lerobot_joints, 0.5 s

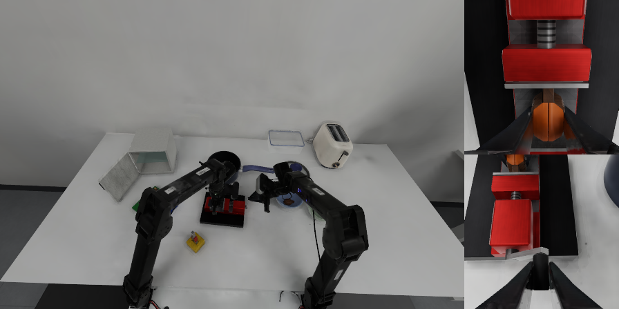R joints 15 102 76 -44 -40 -64, 352 -94 80, 5 70 -72, 100 -8 -1, 13. L joints -35 120 105 -74 -1 58, 331 61 57, -1 0 -100, -100 7 1, 23. Camera -80 8 824, 68 -1 -73, 3 -100 3
{"right_j1.pos": 14.9, "right_j2.pos": 102.4, "right_j3.pos": 76.2, "right_j4.pos": -44.1, "right_j5.pos": -40.3, "right_j6.pos": -64.0, "right_grip.pos": 15, "left_j1.pos": -35.5, "left_j2.pos": 119.6, "left_j3.pos": 105.0, "left_j4.pos": -73.7, "left_j5.pos": -0.9, "left_j6.pos": 58.0, "left_grip.pos": 27}

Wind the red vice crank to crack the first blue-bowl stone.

{"right_j1.pos": 14.4, "right_j2.pos": 106.7, "right_j3.pos": 71.0, "right_j4.pos": -35.3, "right_j5.pos": -40.8, "right_j6.pos": -64.8, "right_grip.pos": 4, "left_j1.pos": -35.5, "left_j2.pos": 119.6, "left_j3.pos": 104.9, "left_j4.pos": -73.5, "left_j5.pos": -0.9, "left_j6.pos": 57.8, "left_grip.pos": 14}
